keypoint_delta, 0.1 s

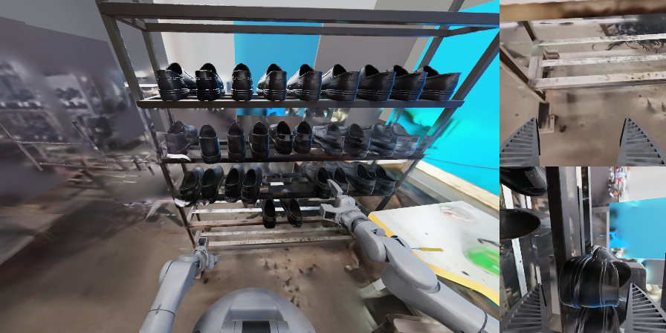R 379 487 518, 7 31 95, 3 -95 30, 119. L -209 840 394, 0 86 52, 100 1 -1, 119. Base. Camera 559, 0 54 84, 100 -1 0

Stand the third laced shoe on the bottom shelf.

R501504501500496508499484498 B500500500
